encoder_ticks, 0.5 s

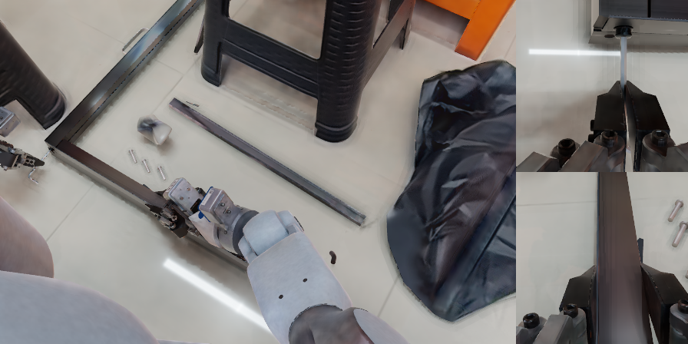R joints -32 63 -60 60 24 23 -32, 273 86 47, -10 86 -50, 99 12 0, 28. L joints 95 -28 5 -100 -76 -1 -17, 197 324 39, 43 -14 -89, 10 -97 20, 3. Camera 83 -309 951, 35 27 -89, 61 -79 0
1683,2770,1371,2729,2316,2305,1689,28,3134,1729,2104,911,1179,2042,1854,3

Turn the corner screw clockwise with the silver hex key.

1683,2770,1371,2729,2316,2305,1689,0,3047,1630,2153,843,1247,2205,1507,0
